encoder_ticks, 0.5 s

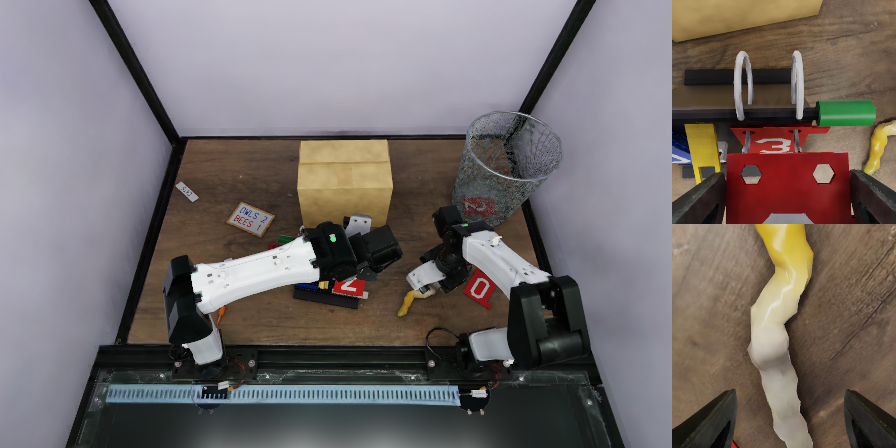R joints 12 78 44 -52 -3 -109, 209 -249 55, 4 6 -100, 86 51 7, 58. L joints -72 100 95 -68 -23 -57, 187 -28 212, 47 -13 -87, -18 -98 4, 64. Camera -172 3 959, 52 1 -86, 0 -100 -1
2187,2939,2548,1458,2011,804,58,1229,3182,3134,1274,1783,1403,64

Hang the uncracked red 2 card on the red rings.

2183,2989,2574,1438,2043,756,56,1236,3199,3123,1268,1761,1422,23
